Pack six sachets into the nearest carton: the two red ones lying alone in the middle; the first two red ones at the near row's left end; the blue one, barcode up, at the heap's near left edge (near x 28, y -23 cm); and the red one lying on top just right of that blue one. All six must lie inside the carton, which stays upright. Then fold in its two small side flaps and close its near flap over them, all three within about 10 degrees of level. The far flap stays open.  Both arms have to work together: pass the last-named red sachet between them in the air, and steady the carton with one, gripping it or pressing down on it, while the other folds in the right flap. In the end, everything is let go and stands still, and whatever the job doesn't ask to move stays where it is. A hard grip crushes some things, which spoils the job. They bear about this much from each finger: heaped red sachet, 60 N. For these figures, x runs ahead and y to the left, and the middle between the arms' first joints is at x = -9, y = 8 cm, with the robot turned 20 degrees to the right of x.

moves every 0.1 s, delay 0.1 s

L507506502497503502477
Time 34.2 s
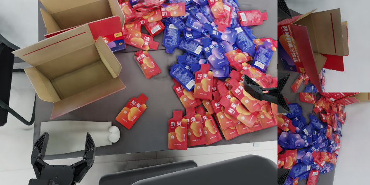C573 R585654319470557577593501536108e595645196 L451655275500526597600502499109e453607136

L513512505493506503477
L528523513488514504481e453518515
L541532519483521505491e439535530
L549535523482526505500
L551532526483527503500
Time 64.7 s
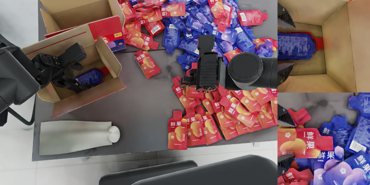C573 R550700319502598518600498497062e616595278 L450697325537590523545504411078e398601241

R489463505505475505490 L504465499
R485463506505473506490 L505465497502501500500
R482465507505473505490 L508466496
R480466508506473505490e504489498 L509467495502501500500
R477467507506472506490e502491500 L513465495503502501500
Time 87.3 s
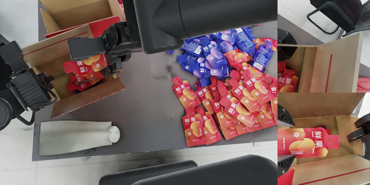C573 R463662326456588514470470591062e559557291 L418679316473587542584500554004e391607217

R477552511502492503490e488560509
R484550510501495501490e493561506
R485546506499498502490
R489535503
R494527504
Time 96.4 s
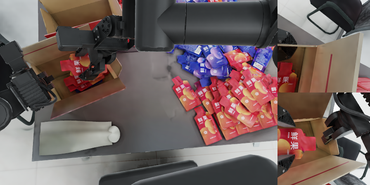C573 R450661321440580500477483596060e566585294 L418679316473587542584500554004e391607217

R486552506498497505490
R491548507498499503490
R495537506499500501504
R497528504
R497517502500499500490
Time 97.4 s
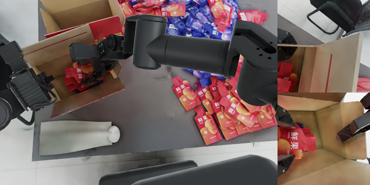C573 R446685326436577497476484596060e558604289 L418679316473587542584500554004e391607217

R498499498500500500504
R498499499
R498499499500499500490
R498499499
hold
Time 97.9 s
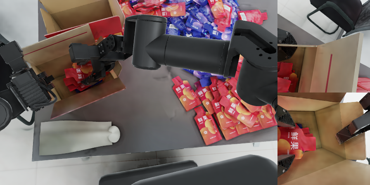C573 R445685325436577496475484596060e558604289 L418679316473587542584500554004e391607217

R500499500500500500504
R500500500500500500490
R500500500500500500493
R500500500500500500518
R501500500500500500518
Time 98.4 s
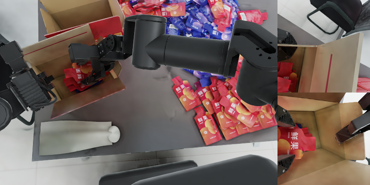C573 R445685325436577496475484596062e559603290 L418679316473587542584500554004e391607217

R503496500500500500514
R506492500500500500506
R511483499
R516476498
R519471499500501501500
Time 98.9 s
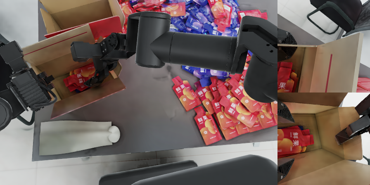C573 R450677324436577496475485596076e567600291 L418679316473587542584500554004e391607217

R520470499e531492503
R524466499500501502500e535493502
R526461498500502503500
R534460503500506505500
R537459507500508508500
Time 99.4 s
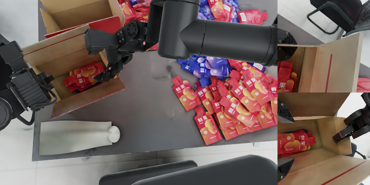C573 R462661324433574499481484597076e582596291 L418679316473587542584500554004e391607217

R541471521496512509500
R540482533492516509500
R540493536490517508500e530516484
R539499533489517508500e526518483
R528515519491512506500
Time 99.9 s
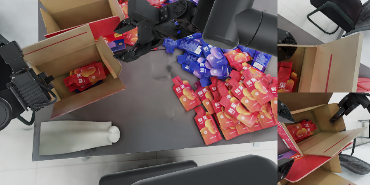C573 R482652338423564509508496600076e600598286 L418679316473587542584500554004e391607217

R517527509496507503500
R507526500498502501500
R504519499
R502508499
R500504498
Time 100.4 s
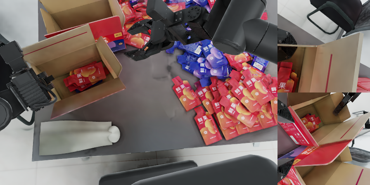C573 R487661341422562511514500599076e604603283 L418679316473587542584500554004e391607217

R500501498
R500501498
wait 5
R496504498500500500460
R492508495500501500460
R484512490499500499460
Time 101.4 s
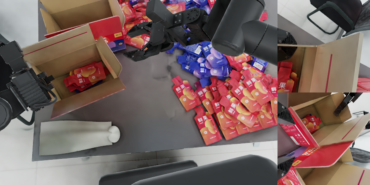C573 R485662340422562512515500599051e602604283 L418679316473587542584500554004e391607217

R479513485499500498460
R475500484499500495461
R473487482498499493472
R468484484500499494488
R467491484501499494500
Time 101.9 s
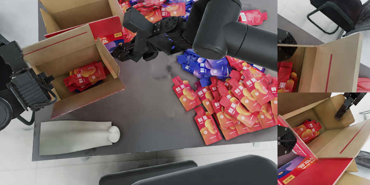C573 R474663332429569510515501599000e593604286 L418679316473587542584500554004e391607217

R471506483499499493500e465507507
R474513486499499493500e464509504
R481517490499500494500
R487517493499500495500
R495514498500501496500
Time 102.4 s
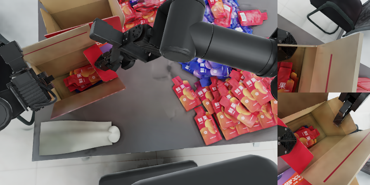C573 R463670325438578508514501599000e579606289 L418679316473587542584500554004e391607217

R498509500
R499504500
R499502500
hold
hold
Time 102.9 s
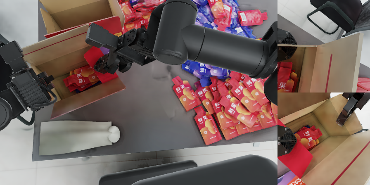C573 R462672325439578509515500599000e577606289 L418679316473587542584500554004e391607217

hold
R503496501 L500500500500500500540
R507491500 L500500500500500500540
R517485499501501500500 L501491500501501500532
R524481498502501501500 L503482499501501500514
R529485495503502503500 L507468501501502500500
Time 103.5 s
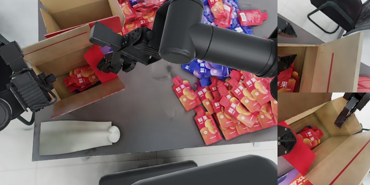C573 R470666324438578511516498599000e585606287 L420675315474587542585500553041e391605217

R531491492504503504500 L512459503502503499500
R531497487503503504500 L519468510504506498500
R529499486503503504500 L524482514505509498500
R527501485502504504500 L525500512505512496500
R527502484501505504500e533513475 L521510511506514495500
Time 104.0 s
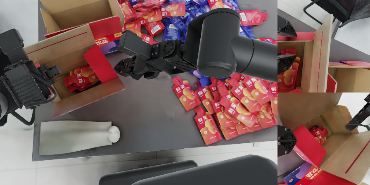C573 R483664320434573519522494597000e602609281 L430665319485585551591492540042e390603218

R524502481501506505500e532514472 L510517504504512496500
R521503478500506506500 L504517500502509497500
R514504472499506507500 L500513499501505498500
R508503470499507508500 L499509499501503499500
R500503466498506508500 L497505499
